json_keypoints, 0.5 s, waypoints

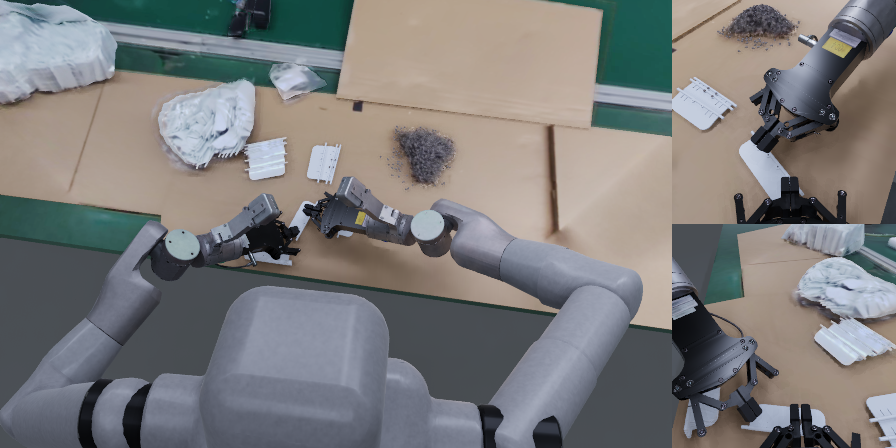R 417 51 32, 26 90 -35, 96 -27 1, 2. L 374 81 18, 41 -72 -56, -87 -49 0, 0. Camera -15 -25 1175, 34 2 -94, 7 -100 0
{"right": {"points": [386.0, -56.6, 74.2, 406.3, 54.3, 31.8, 427.8, 48.2, 32.0]}, "left": {"points": [325.1, 167.8, 85.5, 365.7, 76.4, 18.4, 383.1, 86.2, 18.5]}}

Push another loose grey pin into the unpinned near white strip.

{"right": {"points": [382.5, -55.2, 63.9, 402.7, 55.9, 21.9, 423.2, 50.1, 21.9]}, "left": {"points": [325.8, 167.9, 84.6, 365.9, 76.5, 17.2, 383.4, 86.3, 17.3]}}
